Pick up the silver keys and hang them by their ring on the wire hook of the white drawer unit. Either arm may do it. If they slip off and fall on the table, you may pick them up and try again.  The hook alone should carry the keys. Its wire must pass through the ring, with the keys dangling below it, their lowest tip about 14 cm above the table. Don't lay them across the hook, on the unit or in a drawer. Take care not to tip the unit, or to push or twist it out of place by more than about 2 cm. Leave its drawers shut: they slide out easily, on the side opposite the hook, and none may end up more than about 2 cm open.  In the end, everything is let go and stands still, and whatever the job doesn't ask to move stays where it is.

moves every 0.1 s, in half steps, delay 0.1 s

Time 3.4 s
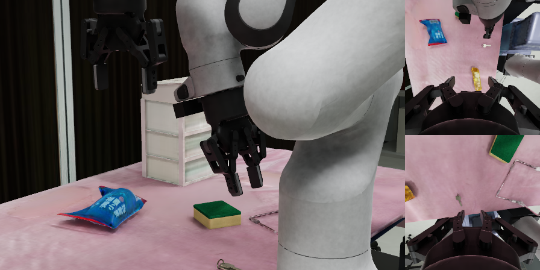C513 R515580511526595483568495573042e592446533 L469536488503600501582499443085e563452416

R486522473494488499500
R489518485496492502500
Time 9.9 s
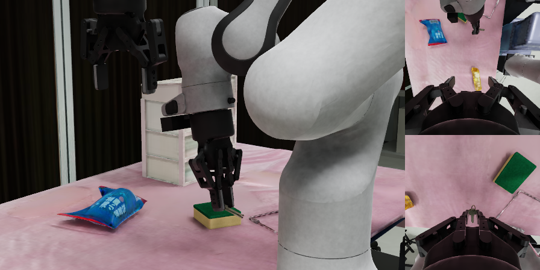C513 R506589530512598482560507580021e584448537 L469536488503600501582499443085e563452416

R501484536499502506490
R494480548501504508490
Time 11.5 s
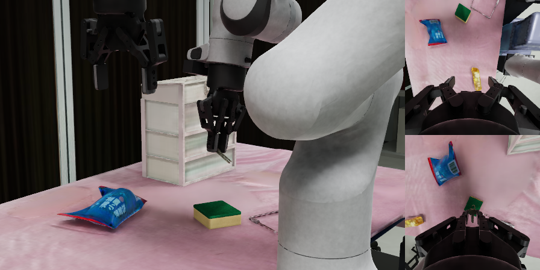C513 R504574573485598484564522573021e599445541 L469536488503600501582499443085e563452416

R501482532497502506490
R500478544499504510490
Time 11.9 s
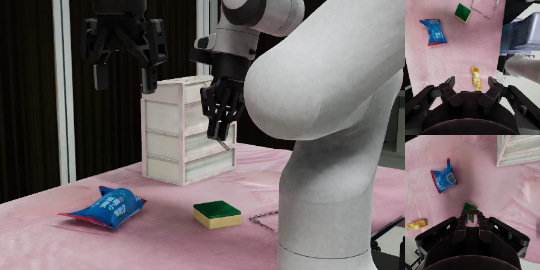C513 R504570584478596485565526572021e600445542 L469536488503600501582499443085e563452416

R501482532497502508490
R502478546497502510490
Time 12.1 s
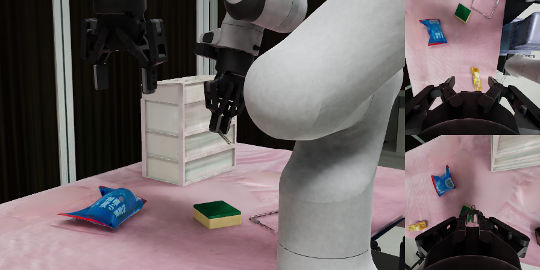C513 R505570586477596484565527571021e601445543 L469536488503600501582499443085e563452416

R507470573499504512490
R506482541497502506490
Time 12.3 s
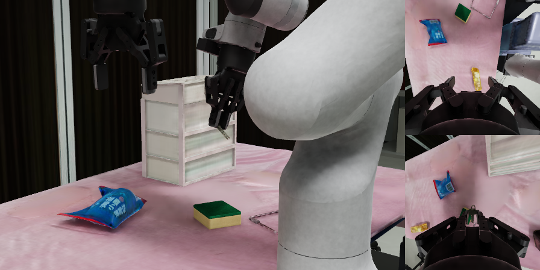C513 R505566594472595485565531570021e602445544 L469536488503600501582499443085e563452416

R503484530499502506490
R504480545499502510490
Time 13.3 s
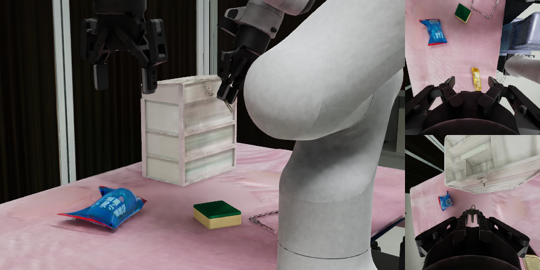C513 R509558617458590485564540565021e602445548 L469536488503600501582499443085e563452416

R502484540499502508490
R503486528499500506490
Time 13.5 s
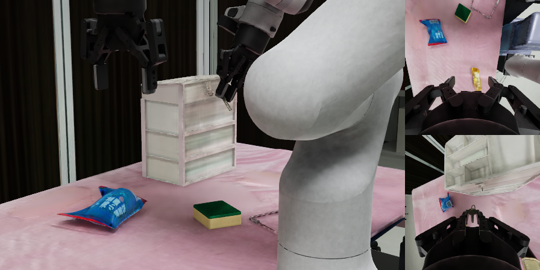C513 R508557621456589486564542565021e601445549 L469536488503600501582499443085e563452416

R499490516500500504490
R499492512
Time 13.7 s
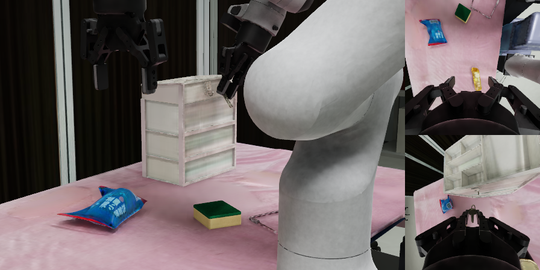C513 R509556624455588486563543565021e600446550 L469536488503600501582499443085e563452416

R497494514498500504490
R493494509
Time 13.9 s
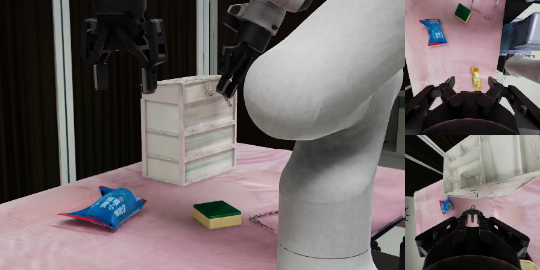C513 R509556625454588486563543564021e600446551 L469536488503600501582499443085e563452416

R489494511
R489494511500500502490
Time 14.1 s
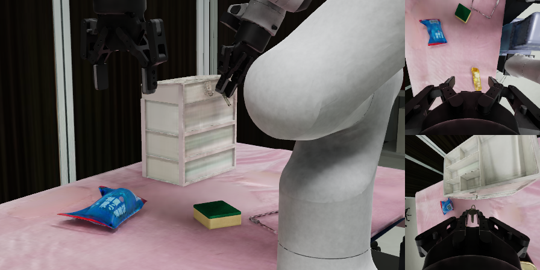C513 R508556626454587486563544564021e599446551 L469536488503600501582499443085e563452416

R491494511
R495496506
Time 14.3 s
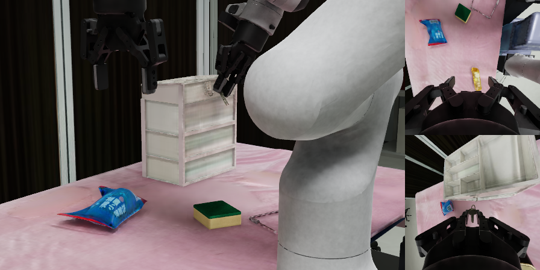C513 R507556628453587486563544564021e598446552 L469536488503600501582499443085e563452416

R498496502
R500496498
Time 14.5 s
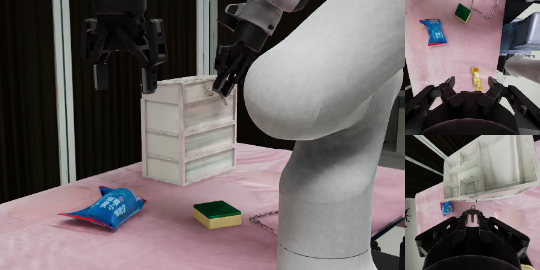C513 R506556628453587486563544564021e597447552 L469536488503600501582499443085e563452416

R500496498
R500496500
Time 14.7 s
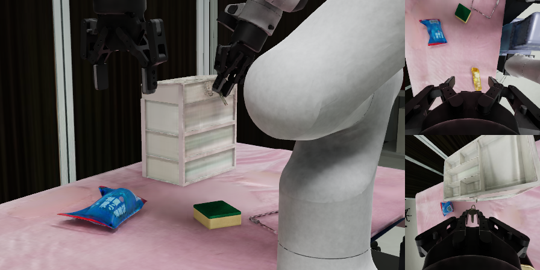C513 R506556628453587486563544564021e597447552 L469536488503600501582499443085e563452416

hold
hold
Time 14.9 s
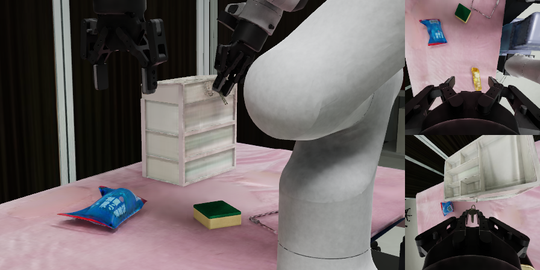C513 R506555628453587486563544564021e597447552 L469536488503600501582499443085e563452416

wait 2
R496502504
R491506509
R489512511
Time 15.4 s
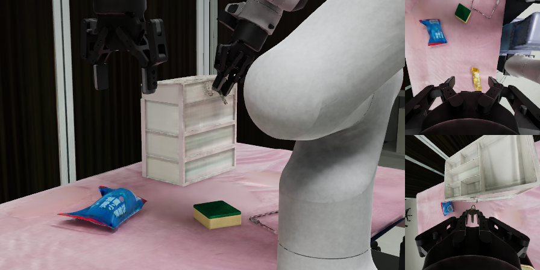C513 R506555629453587486562545564021e597447553 L469536488503600501582499443085e563452416

R489514509
R494512503
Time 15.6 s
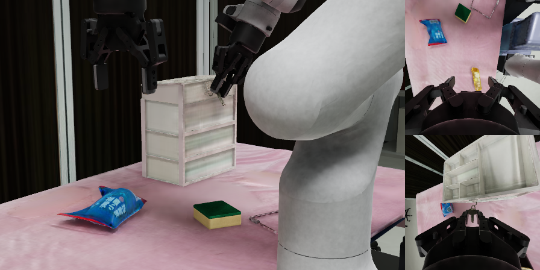C513 R505557630453587485563545564021e595447554 L469536488503600501582499443085e563452416

R496510504
R498512504
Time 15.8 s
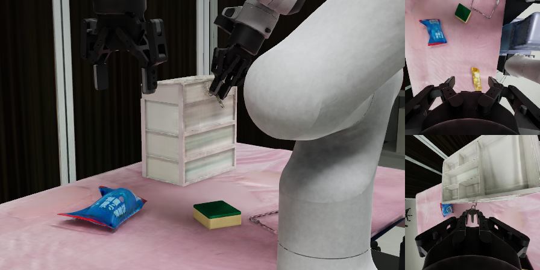C513 R505558630453587485562545564021e594448554 L469536488503600501582499443085e563452416

R498512504
R498510502
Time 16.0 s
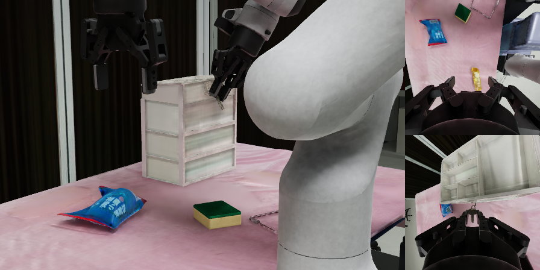C513 R505559630453587485562545564021e594448555 L469536488503600501582499443085e563452416

R496510504
R496510504
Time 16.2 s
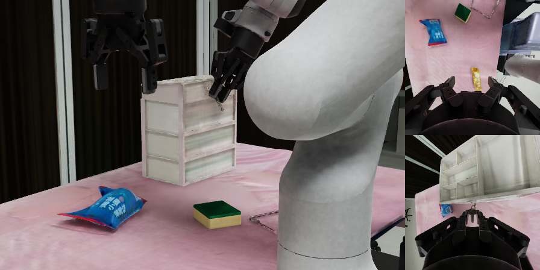C513 R504560630453587485562545564021e593448555 L469536488503600501582499443085e563452416

R496510504
R498504502
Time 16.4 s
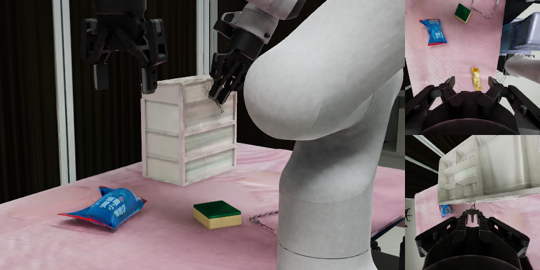C513 R504561630453587485562545564021e593448555 L469536488503600501582499443085e563452416

R500504502
R500504502
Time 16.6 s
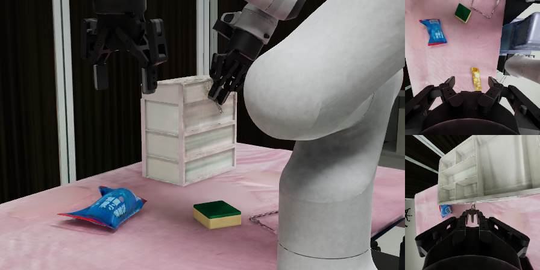C513 R504561630453587485562545564021e592448555 L469536488503600501582499443085e563452416

R500504502
R500504502
R500504502
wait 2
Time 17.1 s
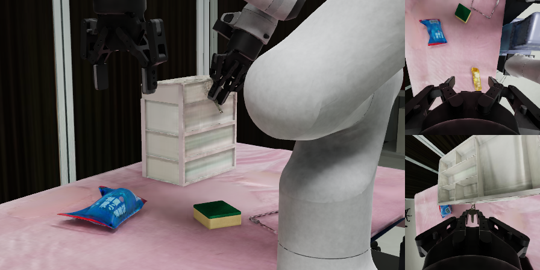C513 R504561630453587486562545564021e592448555 L469536488503600501582499443085e563452416

hold
R500504502
R500504504
R502504502500500500530
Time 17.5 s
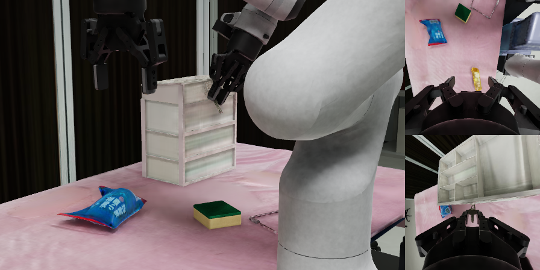C513 R504561630453587486562545564021e592448555 L469536488503600501582499443085e563452416

R502504502500500500530
R502504502500500500530
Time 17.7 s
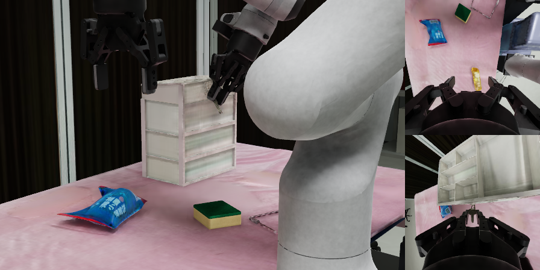C513 R504561630453587486562545564025e592449556 L469536488503600501582499443085e563452416

R498496500500500502521
R496492500500500502512
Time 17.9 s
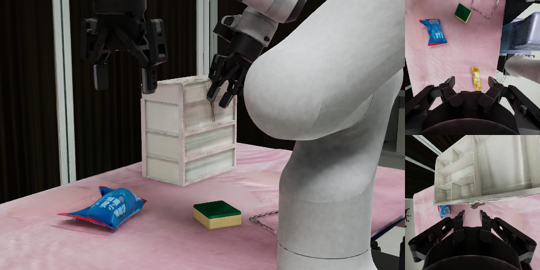C513 R504562631453587486563544564043e592449556 L469536488503600501582499443085e563452416

hold
hold
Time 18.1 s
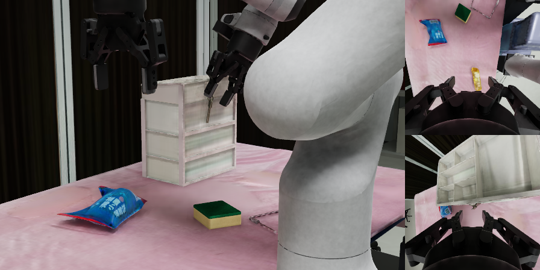C513 R504561631452587486562545564051e592449556 L469536488503600501582499443085e563452416

hold
hold
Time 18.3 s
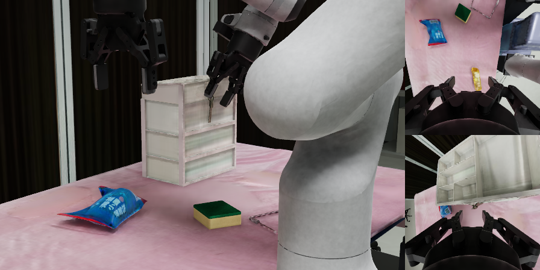C513 R504561631452587486562545564051e592449556 L469536488503600501582499443085e563452416

hold
hold
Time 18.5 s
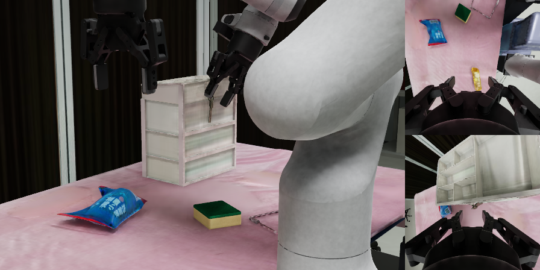C513 R504561631452587486562545564051e592449556 L469536488503600501582499443085e563452416

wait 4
R512488497
R523478494
R541458490498502500534
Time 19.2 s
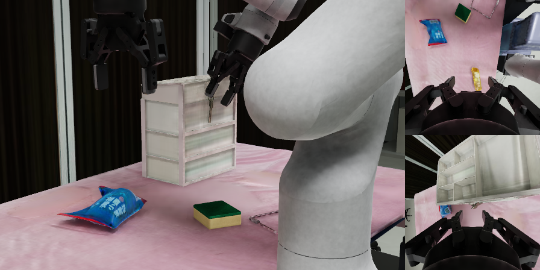C513 R505560631452587486562545564051e593448555 L469536488503600501582499443085e563452416

R551450487498502500534
R560442485500500500531
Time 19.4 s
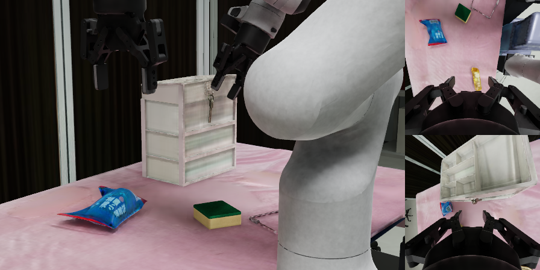C513 R509556630452587485563545564058e598447552 L469536488503600501582499443085e563452416

R562442484500500500522
R556450485500500500513
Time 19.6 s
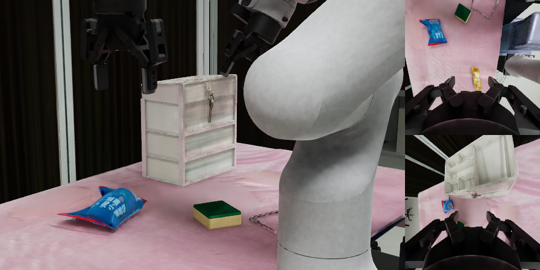C513 R515549628452587485562545564077e605445549 L469536488503600501582499443085e563452416

R547458488
R523482492
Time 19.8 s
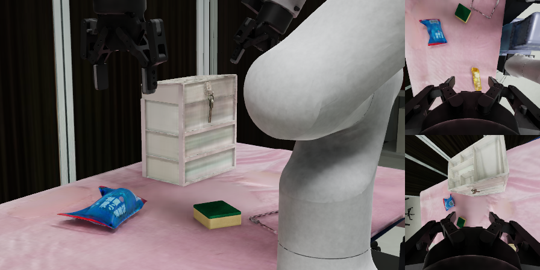C513 R521544627452586485562545564085e611444545 L469536488503600501582499443085e563452416

R504496496
R498506500
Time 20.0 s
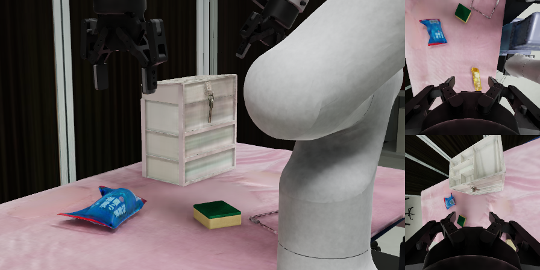C513 R523542626452586485562546564085e614444543 L469536488503600501582499443085e563452416

hold
hold
